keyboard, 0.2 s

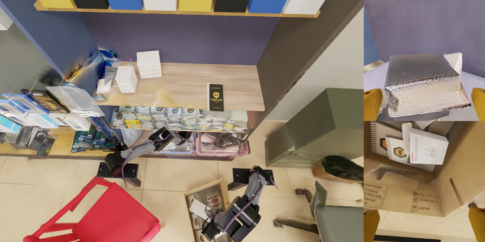R 213 1170 -86, 20 93 -31, 87 -2 49, 93. L -62 1206 640, -55 5 84, 84 -1 55, 93. Camera 1464, 0 89 46, 100 0 0

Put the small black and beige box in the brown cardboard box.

L> f2 j1
